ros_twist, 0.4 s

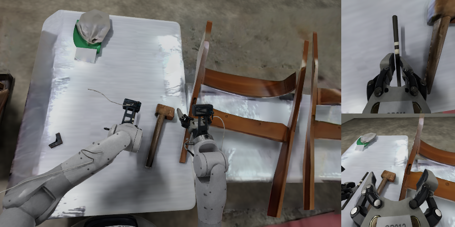R 553 -246 205, 96 13 -23, 13 -99 -2, 114. L 518 -17 54, 52 -9 -85, -18 -98 0, 11. Camera 148 8 951, 44 -20 -88, -2 -98 21

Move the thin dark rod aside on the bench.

right_twist: {linear: {x: -0.026, y: -0.090, z: -0.004}, angular: {x: 0.39, y: -0.19, z: -0.20}}
right_gripper: {position: 0.065}
left_twist: {linear: {x: -0.114, y: 0.062, z: 0.004}, angular: {x: 0.00, y: -0.01, z: -0.41}}
left_gripper: {position: 0.000}
